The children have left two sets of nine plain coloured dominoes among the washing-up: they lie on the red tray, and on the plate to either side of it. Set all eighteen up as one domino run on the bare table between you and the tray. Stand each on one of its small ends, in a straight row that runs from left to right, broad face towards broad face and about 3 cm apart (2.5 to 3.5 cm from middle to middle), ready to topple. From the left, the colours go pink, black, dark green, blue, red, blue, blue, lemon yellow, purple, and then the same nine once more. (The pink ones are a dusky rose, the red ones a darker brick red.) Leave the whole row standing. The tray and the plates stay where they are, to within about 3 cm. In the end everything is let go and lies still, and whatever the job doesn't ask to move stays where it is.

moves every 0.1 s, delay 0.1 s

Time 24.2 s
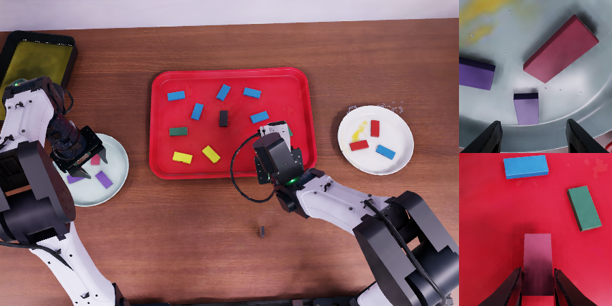C569 R524715335498579562597487519019 L420715323526594478572496570046

R477461491496483490500
R477465489495484490500
R477468488495484490500
R478470488495484490500
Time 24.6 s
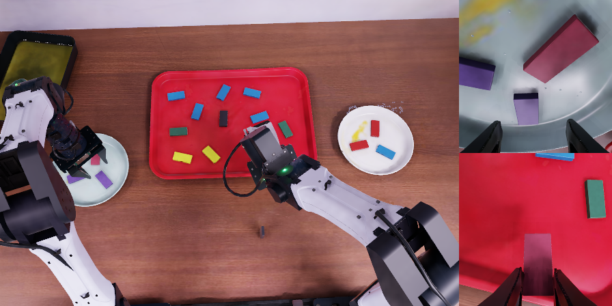C569 R520710327503587549589476538019 L420715323526594478572496570046

R479474488494484489500
R479478487493484489500
R479484486492484488500
R480488484492485487500
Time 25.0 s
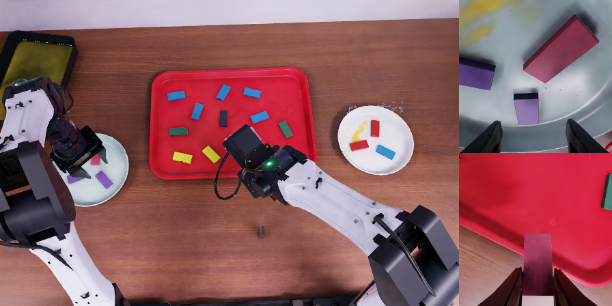C569 R517706319509592537577470556019 L420715323526594478572496570046

R481489484492485487500
R481489484492485488500
R482490484492485488500
R483491484492485487500
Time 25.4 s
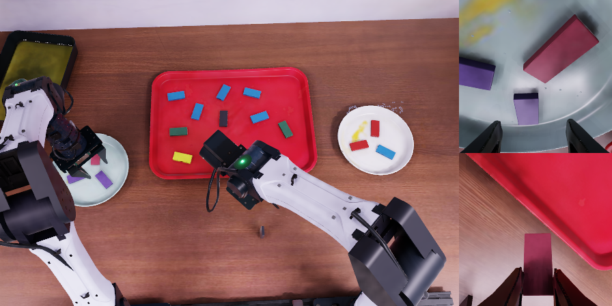C569 R513706310522595523559468574019 L420715323526594478572496570046

R483493483491484487500
R483494483491484487500
R484496482491484488500
R484497482491485488500
